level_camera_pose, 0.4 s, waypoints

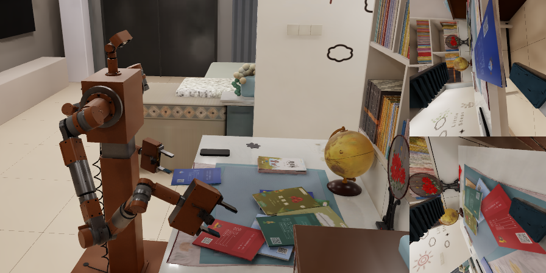R 61 716 1180, 82 54 19, -53 84 -12, 88. L -170 840 1915, 84 17 -51, -14 99 9, 83. Base. Head 0 52. Camera 877, 0 34 94, 100 0 0
R515679545582554519447584488088 L457710729584517449486599509083 B500500500 E500500

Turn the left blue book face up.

L460714727584517449486599510082 E500499
